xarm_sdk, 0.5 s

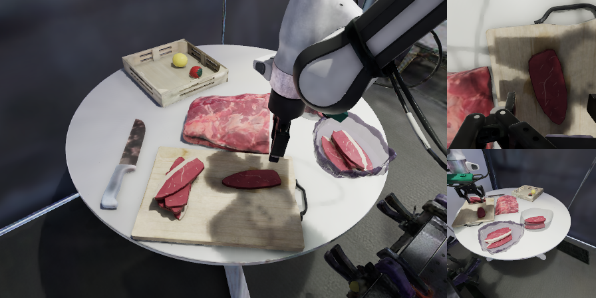R 518 97 129, 3 2 -100, -66 75 0, 80. Camera 227 501 606, 54 -46 -71, -62 -78 3
arm.set_servo_cartesian([518.1, 97.1, 129.3, -179.9, 2.1, -138.5])
arm.set_gripper_position(769)

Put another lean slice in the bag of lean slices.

arm.set_servo_cartesian([535.6, 125.1, 111.9, -180.1, 0.0, -125.8])
arm.set_gripper_position(767)
